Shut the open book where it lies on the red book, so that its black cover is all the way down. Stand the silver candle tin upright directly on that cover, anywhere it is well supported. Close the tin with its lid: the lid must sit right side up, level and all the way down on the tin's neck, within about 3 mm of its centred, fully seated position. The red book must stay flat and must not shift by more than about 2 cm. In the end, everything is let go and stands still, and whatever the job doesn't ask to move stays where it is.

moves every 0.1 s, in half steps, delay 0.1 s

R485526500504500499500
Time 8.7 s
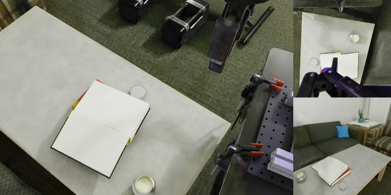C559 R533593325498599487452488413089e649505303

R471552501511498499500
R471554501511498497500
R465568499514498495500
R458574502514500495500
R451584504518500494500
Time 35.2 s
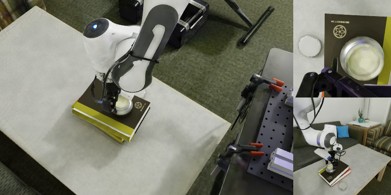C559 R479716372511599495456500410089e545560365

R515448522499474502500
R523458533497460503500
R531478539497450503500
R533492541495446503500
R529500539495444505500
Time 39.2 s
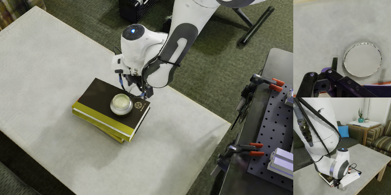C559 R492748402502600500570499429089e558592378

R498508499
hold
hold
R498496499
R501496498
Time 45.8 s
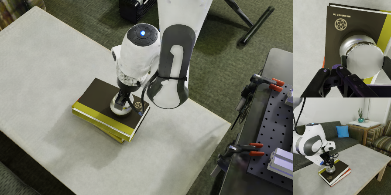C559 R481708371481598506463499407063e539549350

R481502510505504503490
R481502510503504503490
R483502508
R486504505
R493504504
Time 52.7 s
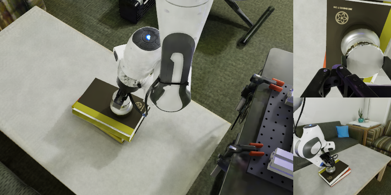C559 R479708372475596510462500408063e537551348

hold
hold
hold
hold
hold
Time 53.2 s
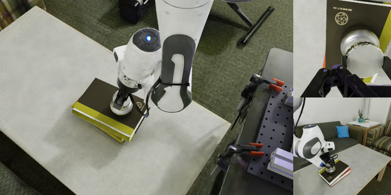C559 R479708372475596510462500407063e537552347

R498502499501500502490
R498506499503500505490
R498510499
R500514500
R496514501
R490510506
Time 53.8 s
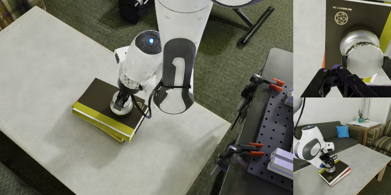C559 R479709372473596511463500407063e536553346

R485508509
R485508509
R488510507
R490514506
R493518504499502496490
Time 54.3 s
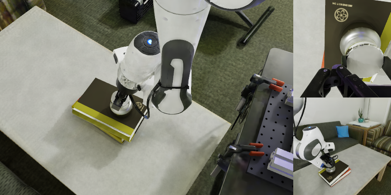C559 R477710372472595511463500407063e536554347

R495522505498502493490
R499528504494502484490
R499532502490502477490
R504536499487502472490
R507536498485502469490
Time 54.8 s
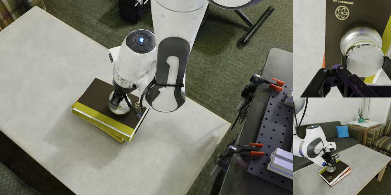C559 R476711373478597510462501407063e536554348

R512534495485500471490
R514532493486498474490
R514530493490496481490
R514528493493496488490
R514528493494496492490
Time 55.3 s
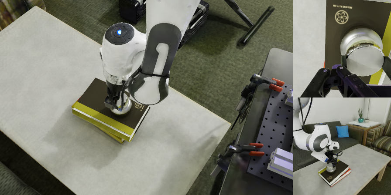C559 R475712374491599505460501408063e539554352

R514528493494496492490
R514528493494496492490
R514528493493496494490
R514528493493496494490
R514528493495496495490
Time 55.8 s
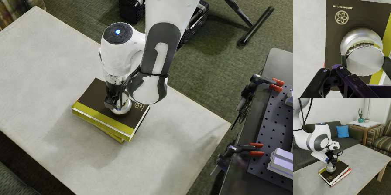C559 R476712374491600505461501408063e539554353

R514528493495496495490
R514528493495496495490
R512512495495496495490
R507498496495496495490
R504484499495496495490
R502472501495496497490
R504470499500496506490
R507470496506496518490
R515474491511496530490
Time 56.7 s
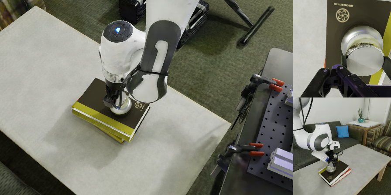C559 R474711374489599505461501408063e539554352

R526480488514498535490
R526486486513500530490
R522494485510500525490
R515496491507502514490
R509498498504504507490
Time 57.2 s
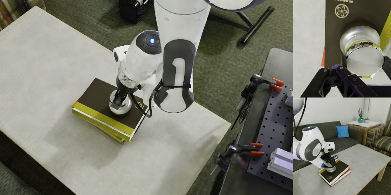C559 R477709373469594512463499407063e536554346

R505496503
R503496505
R505496505
R505498503
R506498502
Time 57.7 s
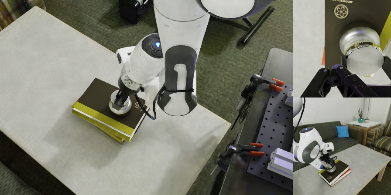C559 R477709373467593513462499407063e535556344

R504498499
hold
hold
R501496502
R499496502
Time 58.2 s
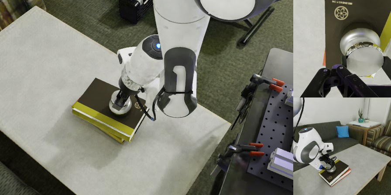C559 R478709373467593514461500408063e535556344

hold
hold
hold
hold
hold
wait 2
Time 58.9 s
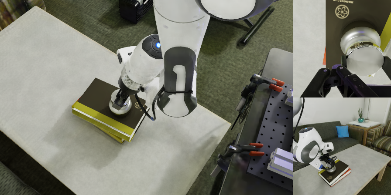C559 R477709373467593514462500408063e535555344

hold
R502506501
R500510500
R500512500
R499516502
R495518503
R491520504
R488520505
R484522506
R483526508
R483528508
R486532505499500498490
R489534503
R489536501494500490490
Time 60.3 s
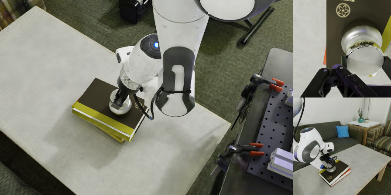C559 R477709374468594514462501408063e535556344

R489538501491500485490
R487534501490500483490
R487530503490498483490
R489526501491498485490
R492522500493498488490
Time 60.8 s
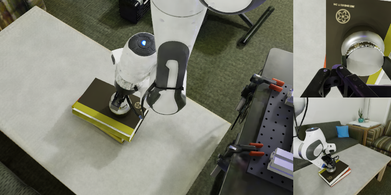C559 R477713374477597511461501408063e536556347

R494518498494498490490
R492514498495498495490
R492512498
R492512500
R494512500
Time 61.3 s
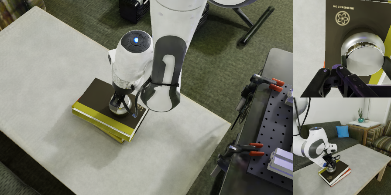C559 R477714373481598508461500408063e537557350

R494510500
R494510500
R496510499
R498510499
R499510498
